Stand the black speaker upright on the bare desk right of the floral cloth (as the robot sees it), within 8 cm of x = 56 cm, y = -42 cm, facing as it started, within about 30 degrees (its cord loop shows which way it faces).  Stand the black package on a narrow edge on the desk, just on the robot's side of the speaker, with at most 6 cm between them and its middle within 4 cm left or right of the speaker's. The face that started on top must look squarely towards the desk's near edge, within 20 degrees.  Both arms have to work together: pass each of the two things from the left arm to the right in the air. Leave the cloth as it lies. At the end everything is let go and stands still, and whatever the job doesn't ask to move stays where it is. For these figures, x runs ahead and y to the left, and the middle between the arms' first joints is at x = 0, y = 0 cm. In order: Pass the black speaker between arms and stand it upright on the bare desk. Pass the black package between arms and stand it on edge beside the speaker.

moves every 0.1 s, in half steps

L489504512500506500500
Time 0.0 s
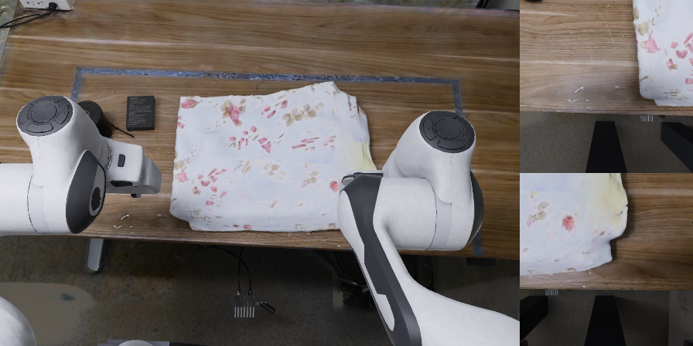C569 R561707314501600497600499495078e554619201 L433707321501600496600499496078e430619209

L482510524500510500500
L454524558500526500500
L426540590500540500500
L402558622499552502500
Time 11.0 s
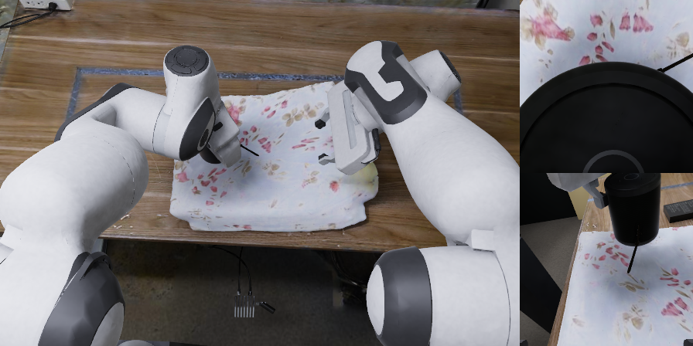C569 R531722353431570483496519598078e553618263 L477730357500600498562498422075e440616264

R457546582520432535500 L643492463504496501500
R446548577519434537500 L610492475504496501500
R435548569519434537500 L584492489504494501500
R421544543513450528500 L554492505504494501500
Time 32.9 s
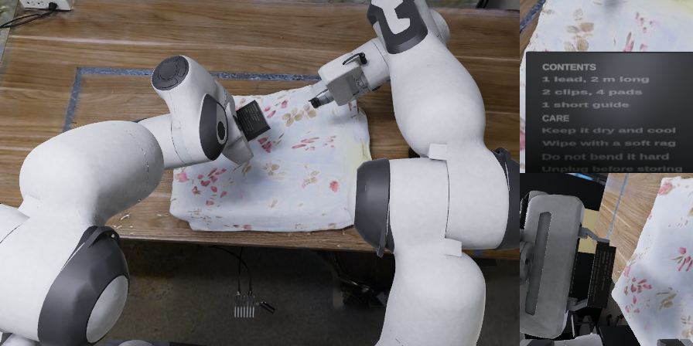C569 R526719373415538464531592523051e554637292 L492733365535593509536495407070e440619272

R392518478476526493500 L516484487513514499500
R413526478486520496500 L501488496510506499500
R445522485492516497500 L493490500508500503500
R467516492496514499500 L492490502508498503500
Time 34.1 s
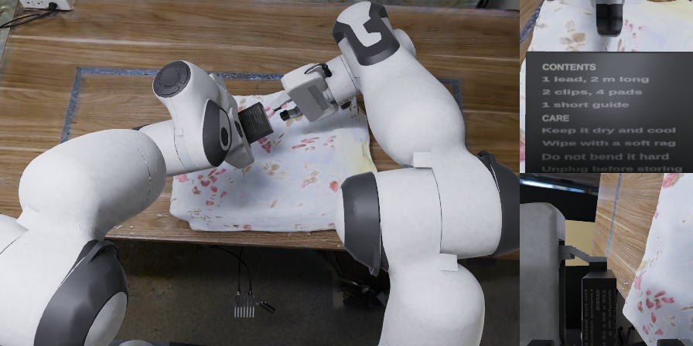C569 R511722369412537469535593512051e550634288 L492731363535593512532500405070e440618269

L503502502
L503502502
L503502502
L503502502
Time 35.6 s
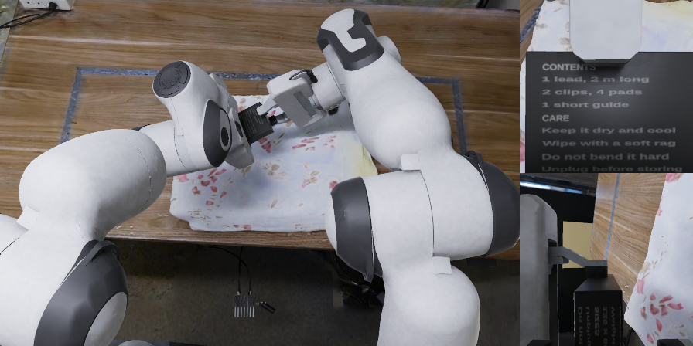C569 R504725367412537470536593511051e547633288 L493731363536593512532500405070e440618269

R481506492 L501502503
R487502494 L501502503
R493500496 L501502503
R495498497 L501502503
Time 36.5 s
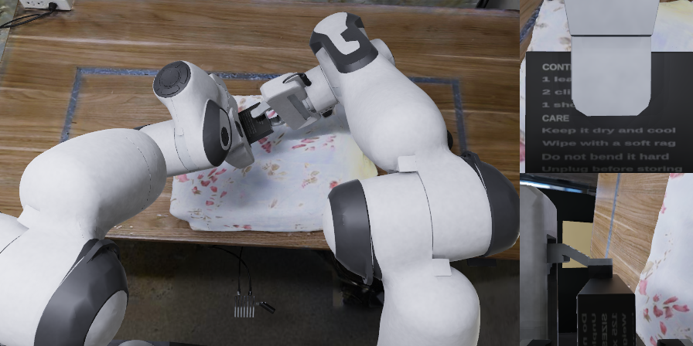C569 R501725366412537470536593511051e546633287 L493731363536593512532500405070e440618269

hold
R504500501
hold
hold
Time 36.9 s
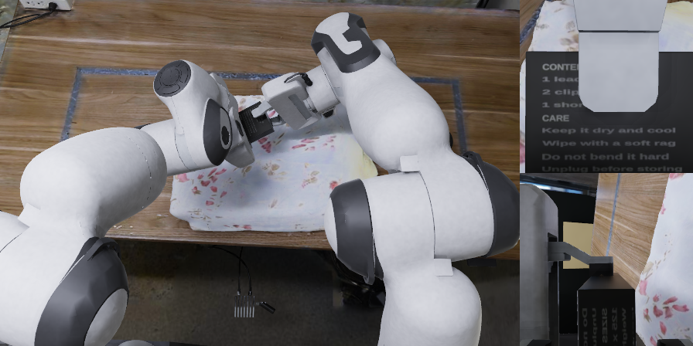C569 R502725367412537470535593511051e547633287 L493731364536593512532500405070e440618270

hold
hold
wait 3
R500502500500498500495
R500502500500498500495
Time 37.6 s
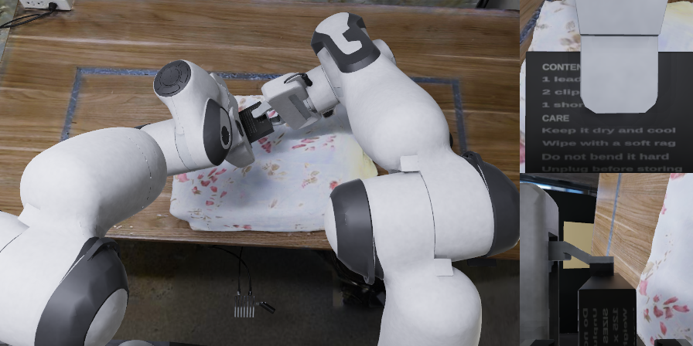C569 R501725367412537470535593512045e547633287 L493731364536593512532500405070e440618270

R500502500500500500491
R500502500500500500491
R500502500500500500491
R500502500500500500491
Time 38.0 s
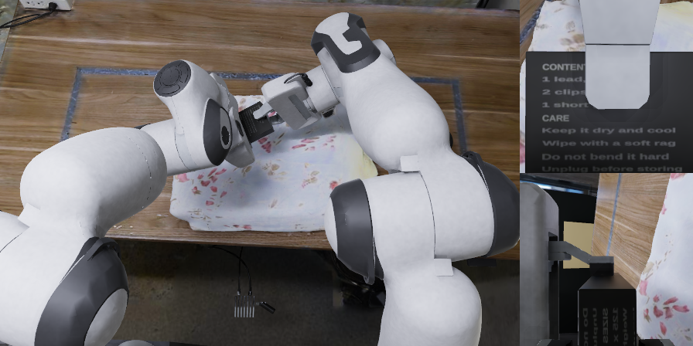C569 R501725366412537470535593512030e547633287 L493731364536593512532500405070e440618270

R500502500500500500491
R500502500500500500491
R500500500500500500491
R500500500500500500495
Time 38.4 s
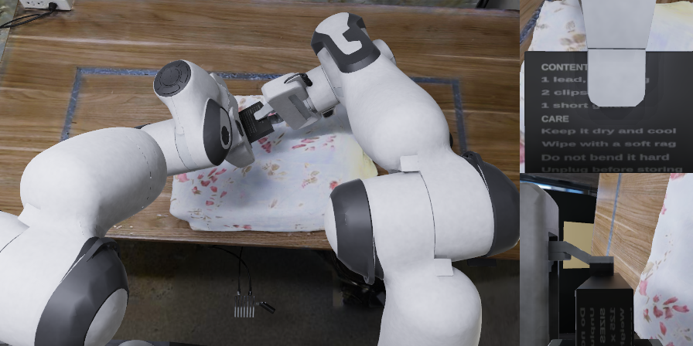C569 R501725367412537470535593512022e547633287 L493731364536593512532500405070e440618270

R500500500500500500495
R500500500500500500495 L499500497500500500514
R500500500500500500506 L499500497500500500509
L499500497500500500507
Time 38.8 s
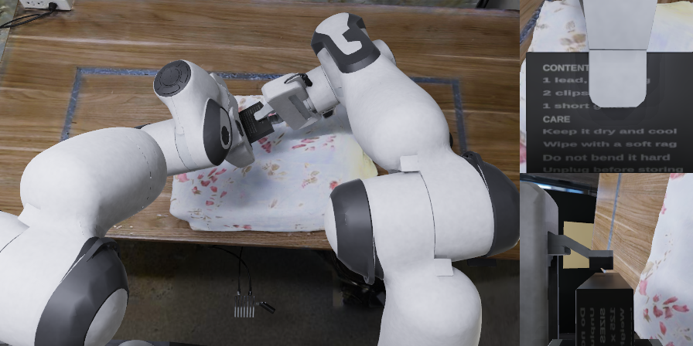C569 R501726366412537470535593512022e547633287 L493731364536593512532500405078e440618270

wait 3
R507496504 L497492498
R513494506 L493486496
R533486512 L486462493
R553478518 L475438491
R589474514509490494500 L464410486
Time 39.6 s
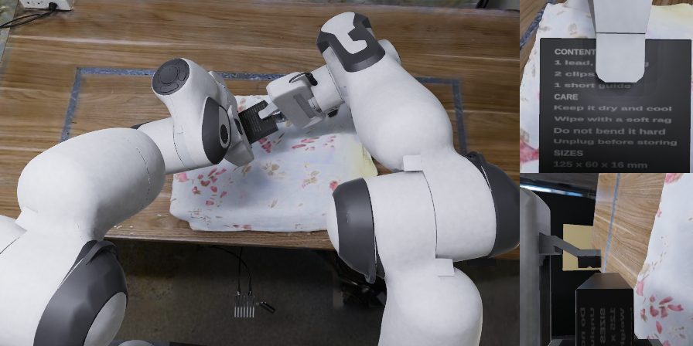C569 R505725368412537472535593512022e548633287 L492729364536592512532500405078e440617267

R621472509515480488500 L454388479
R646484490527466474500 L458396477
R658494473536456468500 L463412476
R658504461542450463500 L475446476
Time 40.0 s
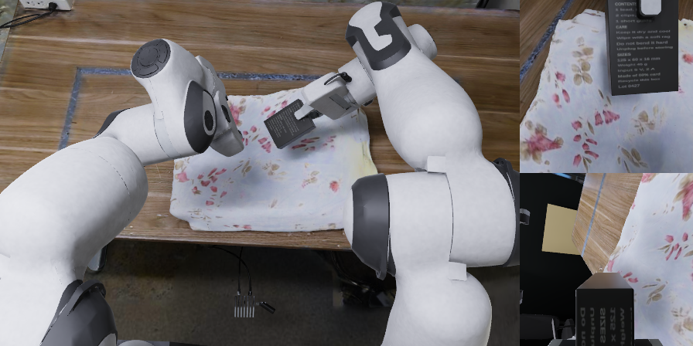C569 R526724366421551466542586530022e552631286 L488715364537592513532501405078e439614258

R655508455543446461500 L483474479
R654512453544448460500 L486492481
R655516452546448461500 L488500482
R655516447546450461500 L488500482
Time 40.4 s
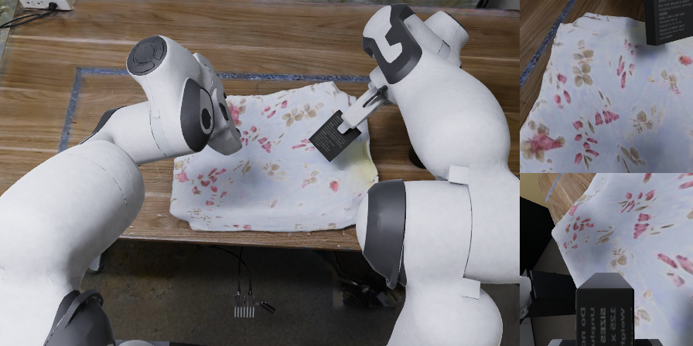C569 R546727362439570462545569556022e555628282 L487713363537592513532501405078e439614256

R658514444547450462500 L488498482
R659512442548450460500 L488496485
R657510441548450460500 L492494487
R655510440547450462500 L494494491
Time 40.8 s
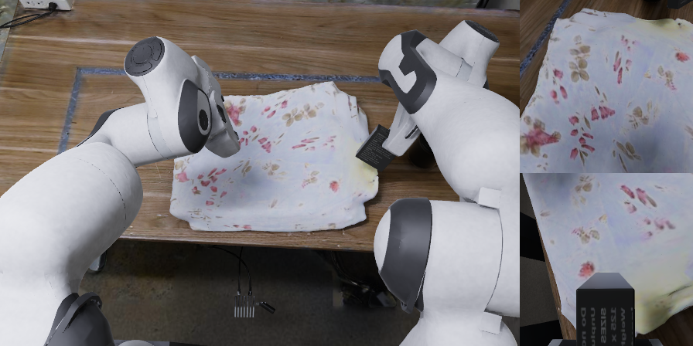C569 R573731355467590471537541584022e558622272 L486713362536592512532499405078e439614255

R655508440547450462500 L497494493
R651516442546450463500 L499498497
R649524443546450463500
R621548451538458468500
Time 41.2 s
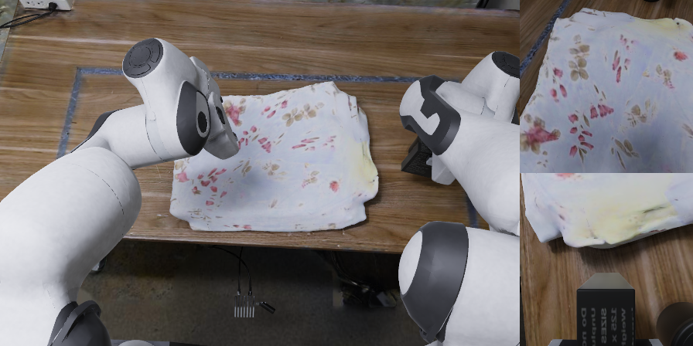C569 R596735348488599489520513597022e562618263 L486712361536593512532500405078e439613253

R597568459531466472500 L502502504
R562582472518476481500 L502502504
R540592486510482485500 L502502504
R523594501504490491500 L502502504
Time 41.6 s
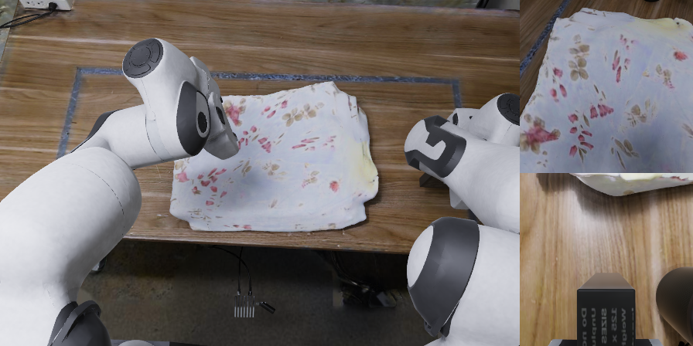C569 R606746342498600499509501600022e564619265 L486712361536593512532500405078e439613253

R514594512502494494500 L502502504
R510582514 L502502504
R509566516 L502502504
R511546517 L502502504
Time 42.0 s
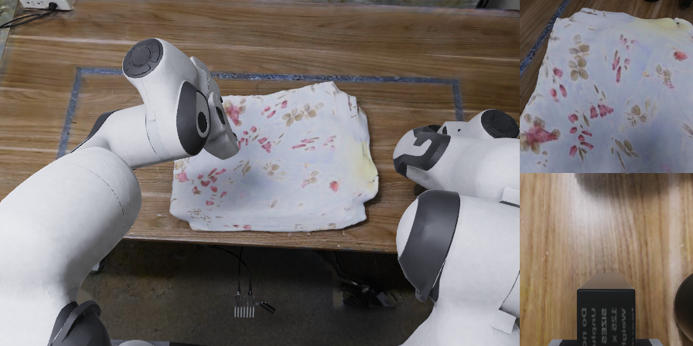C569 R606758341500600498507502600022e564623273 L486712361536593512532500405078e439613253

R513528521 L502502504
R513518523 L502502504
R513512523 L502502504
R512510525 L502502504
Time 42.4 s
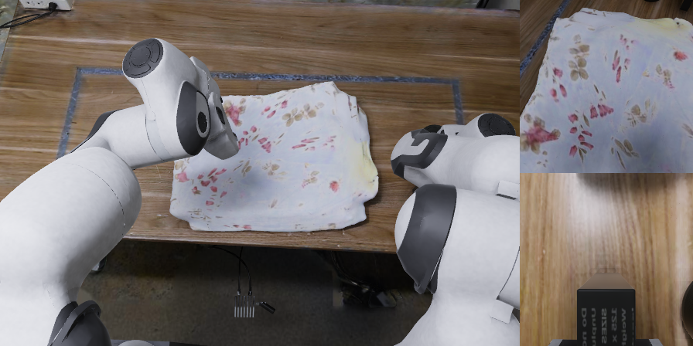C569 R606760340500600498507502600022e564624275 L486712361536593512532500405078e439613253

R511510524 L502502504
R511510524 L502502504
R512508522 L502502504
R512508522 L502502504
R512506522 L502502504
R512506522 L502502504
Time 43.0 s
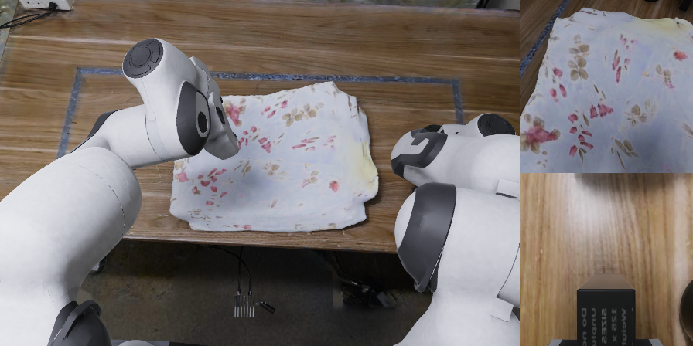C569 R606760341500600499507501600022e564624276 L486713361536593512532500405078e439613253

R511506519 L502502504
R507506514
R504506508
hold
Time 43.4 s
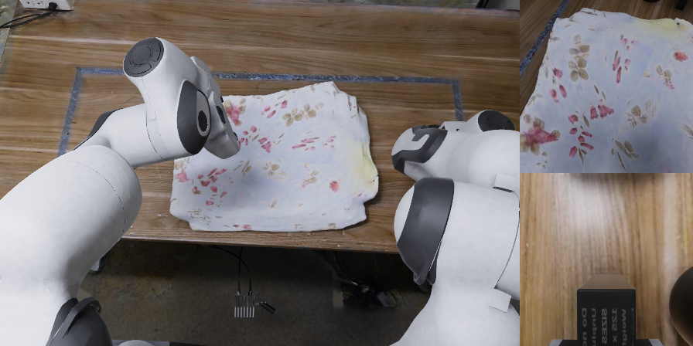C569 R607761344500600499507501600022e565626278 L486713361536593512532499405078e439613254

hold
R497498498
R497498498
R497498498
R497498498
R497498498
R497498498
R497498498
R497498498
R497498498500500500521
R497498498500500500521
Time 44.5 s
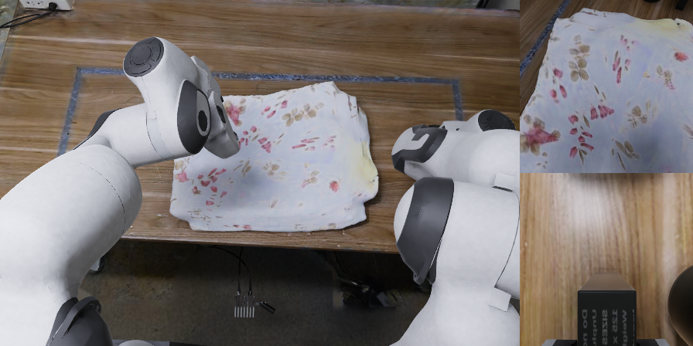C569 R607761344500600499506501600037e565626278 L486713361536593512532499405078e439613254

R498498496500500500515
R501498496
R501498496
R501498496
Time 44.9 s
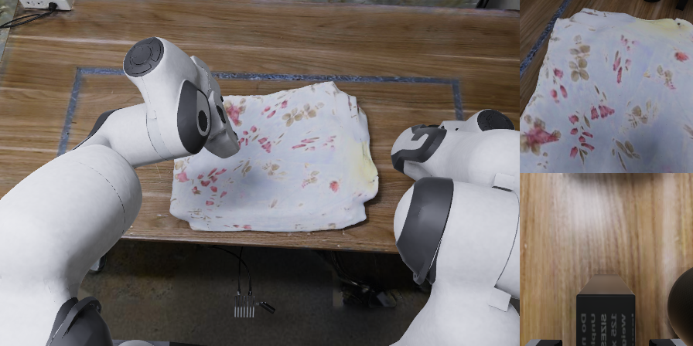C569 R607761344500600499506501600043e565626278 L486713361536593512532500405078e439613254

R501498496
R501498496
R501494496
R501488498
R501476498
R501464498
R498436496
R496412495
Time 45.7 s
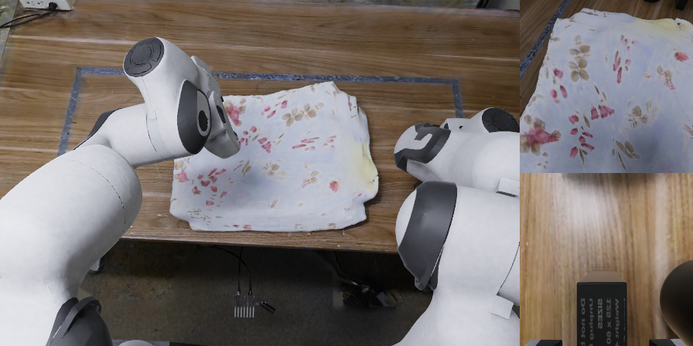C569 R608757344500600501506499600043e564624275 L486713361536593512532500405078e439613254

R493386493
R492368490
R493386488
R494410487
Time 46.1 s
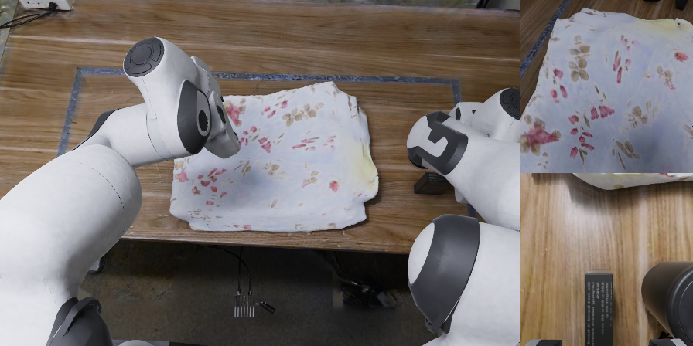C569 R608741345499600502506498600043e564618263 L486713361536593512532500405078e439613254

R496448485
R497478486
R499496487493502496500
R499502490493502496500
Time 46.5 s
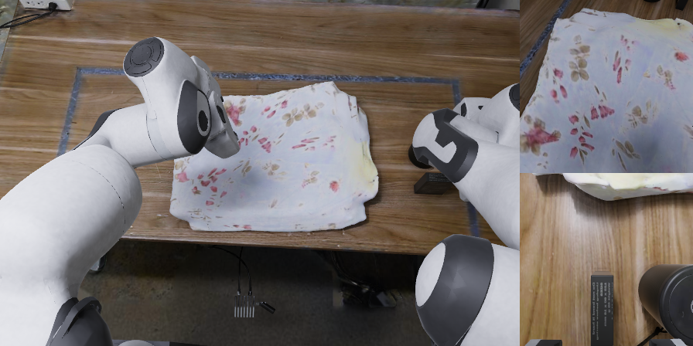C569 R607736344499600502506498600043e565616258 L486713361536593512532500405078e439613254

R501500491493502496500
R502498494
R502496497
R503496499
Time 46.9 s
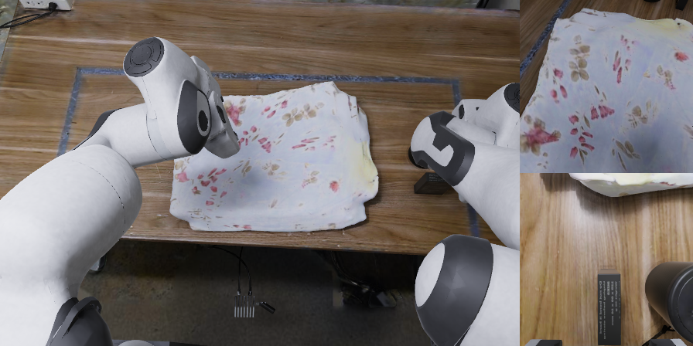C569 R607737343500600500507500600043e564616258 L486713361536593512532500405078e439613254

R502496501
R501496503
R501496503
R501496503
R501496503
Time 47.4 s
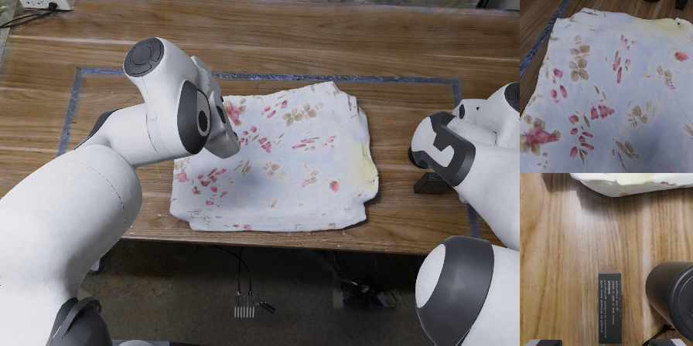C569 R607736343500600500507500600043e564616258 L486713361536593512532500405078e439613254

hold
hold
hold
hold
